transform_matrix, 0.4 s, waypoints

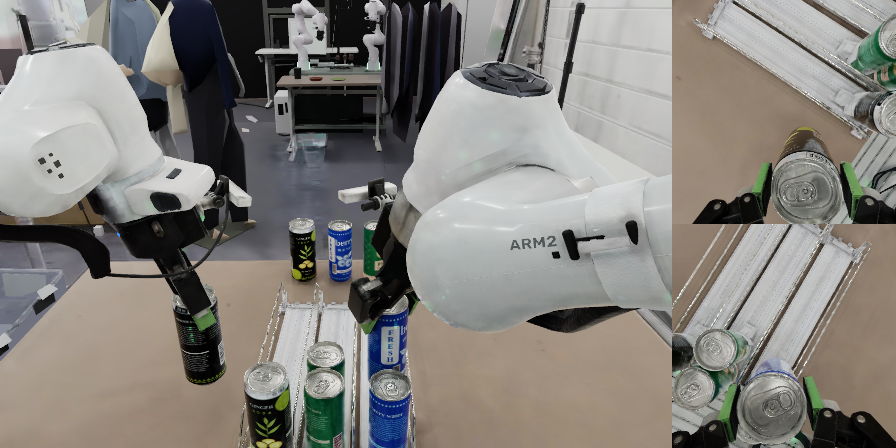R 351 -77 205, 36 21 -91, 53 -85 1, 53. L 374 172 200, 14 -21 -97, -84 -55 0, 58. Camera -140 -21 567, 90 1 -43, 1 -100 -1
right matrix: 0.769 0.527 0.361 0.351 0.483 -0.850 0.212 -0.077 0.418 0.011 -0.908 0.205; gripper: 0.053
left matrix: 0.532 -0.836 0.137 0.374 -0.808 -0.549 -0.213 0.172 0.253 0.002 -0.967 0.200; gripper: 0.058

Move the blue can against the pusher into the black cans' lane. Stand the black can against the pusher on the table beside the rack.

right matrix: 0.643 0.704 0.302 0.352 0.639 -0.710 0.296 -0.076 0.423 0.003 -0.906 0.207; gripper: 0.014
left matrix: 0.358 -0.929 0.097 0.375 -0.898 -0.371 -0.238 0.184 0.257 -0.002 -0.966 0.145; gripper: 0.018
